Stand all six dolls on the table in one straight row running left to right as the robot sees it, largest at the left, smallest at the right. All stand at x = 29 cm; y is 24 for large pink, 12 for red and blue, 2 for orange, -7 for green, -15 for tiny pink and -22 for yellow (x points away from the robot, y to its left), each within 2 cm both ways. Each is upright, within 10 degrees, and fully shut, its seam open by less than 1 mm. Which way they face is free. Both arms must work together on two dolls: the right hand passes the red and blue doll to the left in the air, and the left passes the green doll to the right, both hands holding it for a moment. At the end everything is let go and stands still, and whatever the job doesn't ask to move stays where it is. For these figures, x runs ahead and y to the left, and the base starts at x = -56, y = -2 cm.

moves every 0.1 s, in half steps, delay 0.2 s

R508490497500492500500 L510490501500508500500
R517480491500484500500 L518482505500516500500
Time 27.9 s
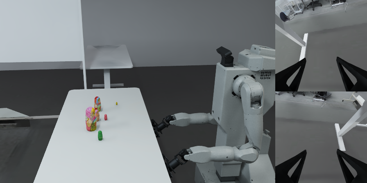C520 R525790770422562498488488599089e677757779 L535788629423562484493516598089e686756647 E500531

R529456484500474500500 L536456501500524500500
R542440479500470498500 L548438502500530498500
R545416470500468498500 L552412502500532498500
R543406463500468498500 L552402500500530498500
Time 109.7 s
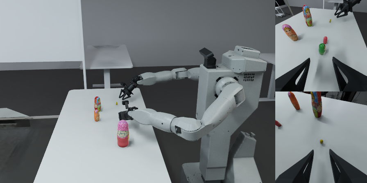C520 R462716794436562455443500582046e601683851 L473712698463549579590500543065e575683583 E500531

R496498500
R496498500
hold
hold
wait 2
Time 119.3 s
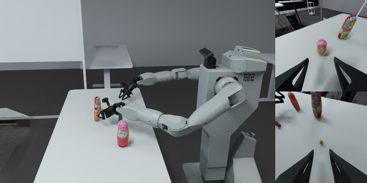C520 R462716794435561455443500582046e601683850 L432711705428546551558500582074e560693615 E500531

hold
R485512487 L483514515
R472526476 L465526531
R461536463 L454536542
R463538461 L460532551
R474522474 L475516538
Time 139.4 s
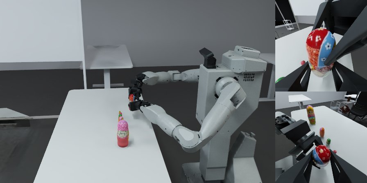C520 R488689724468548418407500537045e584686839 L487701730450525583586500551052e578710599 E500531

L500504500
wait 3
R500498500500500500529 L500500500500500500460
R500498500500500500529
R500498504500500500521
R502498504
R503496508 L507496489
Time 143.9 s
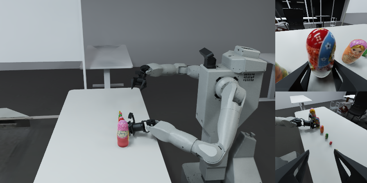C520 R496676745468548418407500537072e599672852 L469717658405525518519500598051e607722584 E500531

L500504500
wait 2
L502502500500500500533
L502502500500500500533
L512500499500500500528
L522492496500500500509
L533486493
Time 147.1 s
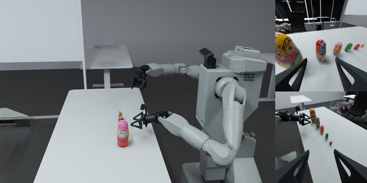C520 R496676744468548418407500537073e599672852 L490701655405526518519500598082e618718574 E500531

hold
hold
hold
hold
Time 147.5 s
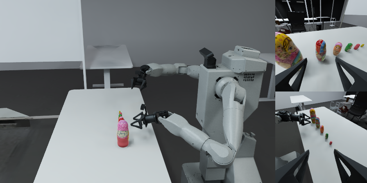C520 R496676744468548418407500537073e599672852 L490701655405526518519500598082e618718574 E500531

done
